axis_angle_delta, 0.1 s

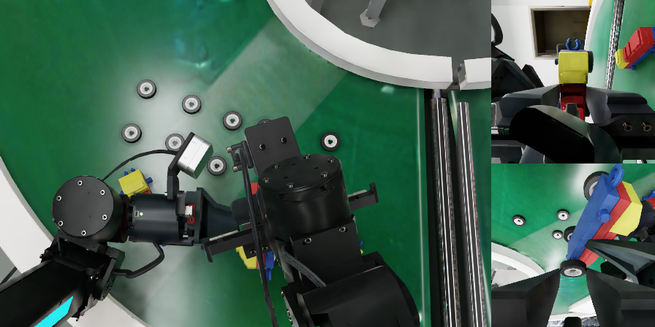R 443 17 174, 46 29 -84, -52 85 1, 27. L 414 29 133, 22 -98 0, 0 0 -100, 31. Camera 328 19 750, 24 6 -97, 24 -97 0

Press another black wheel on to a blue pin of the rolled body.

right position: 0.4 0.4 0.5; rotation: 0.40 -0.91 -0.01 1.6; gripper: 1.4
left position: 0.0 0.0 0.0; gripper: 1.6
